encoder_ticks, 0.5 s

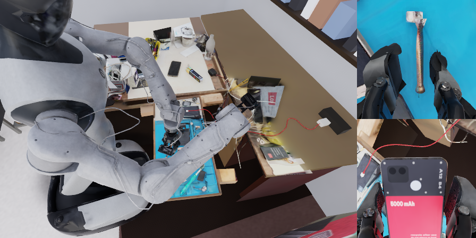R joints -25 -63 48 -66 -25 1 68, 621 -146 230, 43 46 -77, 41 -87 -29, 80. L joints 8 -97 34 -60 44 -38 -13, 322 -113 8, -17 -33 -93, -80 60 -6, 31. Camera 244 -528 927, 16 54 -83, 96 -28 0
1767,1330,2591,1296,1767,2062,2822,80,2136,949,2432,1360,2550,1619,1896,31

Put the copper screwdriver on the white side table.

1767,1330,2591,1296,1767,2062,2822,60,2136,949,2432,1360,2550,1619,1896,24
